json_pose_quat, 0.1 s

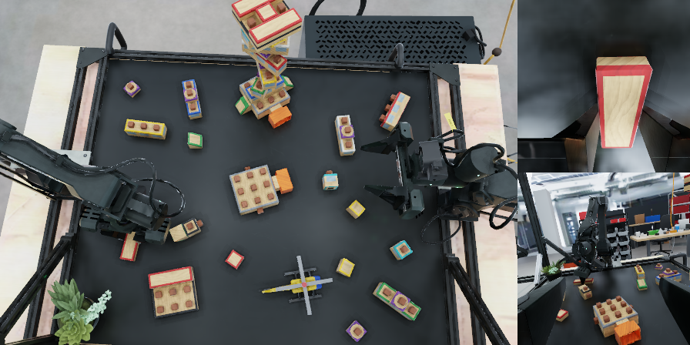R 17 -211 209, -1 99 10, 99 3 -15, 80. L -123 291 14, -34 5 -94, -13 -99 0, 31. Camera -223 -13 959, 28 2 -96, 5 -100 0
{"right": {"position": [0.017, -0.211, 0.209], "rotation": [0.567, -0.506, -0.440, -0.478], "gripper": 0.080}, "left": {"position": [-0.123, 0.291, 0.014], "rotation": [0.013, -0.983, 0.061, 0.173], "gripper": 0.031}}

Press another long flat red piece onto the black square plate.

{"right": {"rotation": [0.567, -0.507, -0.439, -0.478]}, "left": {"rotation": [0.012, -0.983, 0.062, 0.173], "gripper": 0.000}}
